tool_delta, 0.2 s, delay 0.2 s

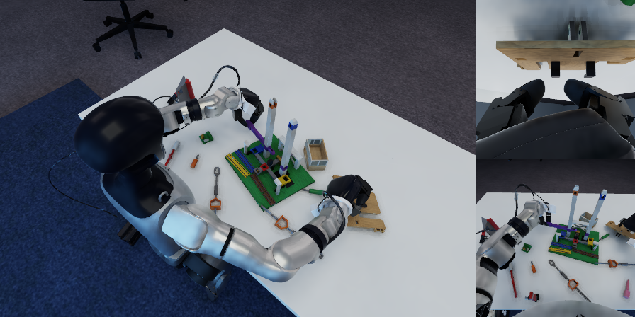R 324 722 377, 72 69 1, -1 0 100, 23, tips -13 69 128, -13 99 126, -49 43 59. L 32 729 675, 4 97 -22, 86 8 51, 15, tips 6 71 125, 7 92 131, 46 40 57. Camera 794, 0 81 58, 100 0 0

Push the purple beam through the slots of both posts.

R500500500500500500506t500501500i500500500 L485500504500500499485t500500500i500501500
